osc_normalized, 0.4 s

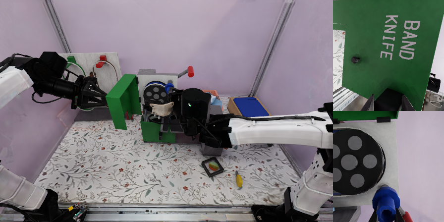R 311 -11 331, 96 29 0, 0 0 100, 19. L 277 229 326, 12 -90 -43, 7 -42 91, 35. Camera -174 6 647, 77 1 -64, 0 -100 -1

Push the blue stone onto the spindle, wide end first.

[0.017, -0.001, -0.006, -0.011, -0.001, 0.008, 1.00, 0.000, 0.000, 0.000, 0.000, 0.000, 0.000, 0.37]
